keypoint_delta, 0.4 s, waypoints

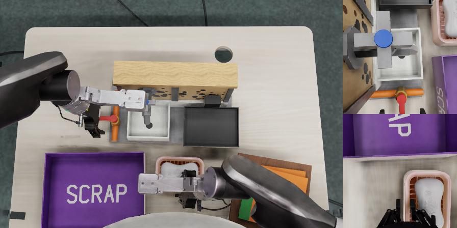R 22 1050 77, -35 94 2, 4 -1 100, 17. L -174 1025 254, 20 98 -1, -5 0 -100, 67. Camera 1092, 0 97 25, 100 0 0

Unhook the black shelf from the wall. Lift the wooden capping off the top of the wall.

R544436538453479536479479541 L488368516524495497522494506
